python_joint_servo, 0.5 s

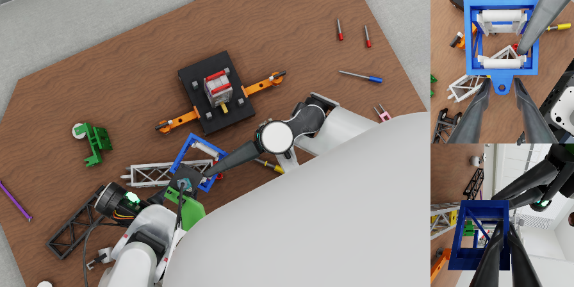R joints -27 -20 39 19 -71 -19 -58, 223 8 123, -3 99 -10, -13 10 99, 5. L joints -14 29 -36 -28 -26 -12 63, 222 55 118, 39 -50 -78, -83 -55 -6, 26. Camera 151 45 817, 15 -8 -99, -45 -89 0
right.servo_j([-0.479, -0.347, 0.684, 0.337, -1.244, -0.337, -1.014])
right.gripper.move(0.005)
left.servo_j([-0.251, 0.507, -0.630, -0.489, -0.446, -0.211, 1.091])
left.gripper.move(0.026)

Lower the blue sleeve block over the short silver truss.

right.servo_j([-0.477, -0.359, 0.674, 0.309, -1.238, -0.313, -1.005])
right.gripper.move(0.000)
left.servo_j([-0.216, 0.576, -0.576, -0.624, -0.509, -0.184, 1.161])
left.gripper.move(0.025)
